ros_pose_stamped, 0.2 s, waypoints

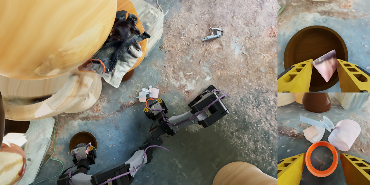R 177 38 17, 82 -13 -56, -12 -99 6, 75. L 222 494 37, 53 -29 -80, -47 -88 1, 51. Camera 174 145 994, 11 -9 -99, -64 -77 0
right_pose: {position: {x: 0.1768, y: 0.0377, z: 0.0167}, orientation: {x: 0.882, y: -0.039, z: 0.468, w: 0.052}}
right_gripper: {position: 0.0753}
left_pose: {position: {x: 0.2225, y: 0.4938, z: 0.0365}, orientation: {x: 0.921, y: -0.228, z: 0.305, w: 0.079}}
left_gripper: {position: 0.0510}

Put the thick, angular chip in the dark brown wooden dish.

right_pose: {position: {x: 0.1804, y: 0.0400, z: 0.0129}, orientation: {x: 0.883, y: -0.055, z: 0.464, w: 0.040}}
right_gripper: {position: 0.0745}
left_pose: {position: {x: 0.2237, y: 0.4977, z: 0.0318}, orientation: {x: 0.920, y: -0.231, z: 0.308, w: 0.072}}
left_gripper: {position: 0.0618}
